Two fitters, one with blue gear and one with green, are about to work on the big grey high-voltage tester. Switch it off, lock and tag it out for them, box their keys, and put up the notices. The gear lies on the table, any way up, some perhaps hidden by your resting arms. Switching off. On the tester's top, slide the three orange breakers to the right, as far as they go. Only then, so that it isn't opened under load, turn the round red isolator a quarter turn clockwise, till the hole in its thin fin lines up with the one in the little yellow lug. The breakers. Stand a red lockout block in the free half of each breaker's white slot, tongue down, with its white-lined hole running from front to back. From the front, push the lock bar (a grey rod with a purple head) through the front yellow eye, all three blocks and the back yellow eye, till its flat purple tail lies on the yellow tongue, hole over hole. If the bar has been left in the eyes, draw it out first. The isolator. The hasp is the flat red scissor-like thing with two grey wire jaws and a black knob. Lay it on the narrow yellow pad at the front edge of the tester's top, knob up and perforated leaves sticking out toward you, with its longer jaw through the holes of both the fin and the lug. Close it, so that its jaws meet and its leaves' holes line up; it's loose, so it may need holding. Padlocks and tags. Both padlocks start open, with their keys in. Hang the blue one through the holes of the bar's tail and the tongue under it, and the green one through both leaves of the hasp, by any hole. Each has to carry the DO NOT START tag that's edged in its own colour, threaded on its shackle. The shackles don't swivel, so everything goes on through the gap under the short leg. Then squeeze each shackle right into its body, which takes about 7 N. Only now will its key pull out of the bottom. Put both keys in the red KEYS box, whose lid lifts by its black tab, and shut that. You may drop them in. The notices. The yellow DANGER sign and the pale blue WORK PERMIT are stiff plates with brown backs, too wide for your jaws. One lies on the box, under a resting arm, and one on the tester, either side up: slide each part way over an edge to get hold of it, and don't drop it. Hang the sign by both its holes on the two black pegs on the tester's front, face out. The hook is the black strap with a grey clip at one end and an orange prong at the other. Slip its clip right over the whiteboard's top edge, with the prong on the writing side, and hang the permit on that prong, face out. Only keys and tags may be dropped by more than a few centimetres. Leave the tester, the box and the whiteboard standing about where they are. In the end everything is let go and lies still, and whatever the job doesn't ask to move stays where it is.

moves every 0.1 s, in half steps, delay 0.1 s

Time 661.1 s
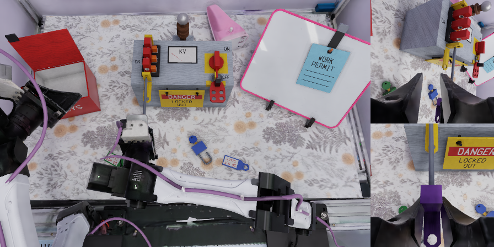C572 R475675306501532595600498499022 L433656319532543585565425513021

R499488516
R499488520502502506490
R498488524501502508490
R498486528501502508490
R498484530501502510490
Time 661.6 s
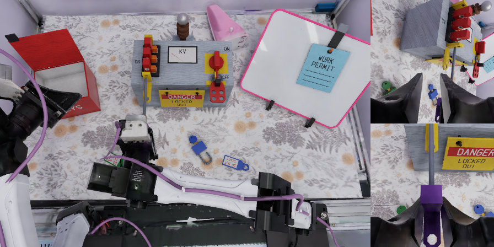C572 R475675306501532595600496500022 L433656319532543584565425513021

R498484530501504510490
R496484530501504512490
R496484530501506512490
R496484530501506514490
R496484530501506514490
